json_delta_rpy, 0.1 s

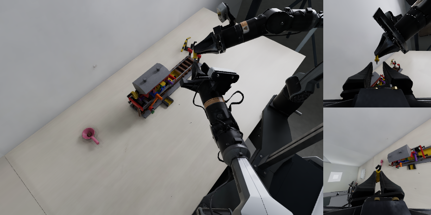R 331 -35 356, 65 63 -43, -1 -56 -83, 10. L 289 12 342, 78 -62 0, -59 -73 -34, 28. Camera 103 413 797, 34 -40 -85, -76 -65 0

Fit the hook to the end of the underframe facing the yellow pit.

{"right": {"grip": 0.00}, "left": {"position": {"x": -0.4, "y": 0.3, "z": 0.2}}}
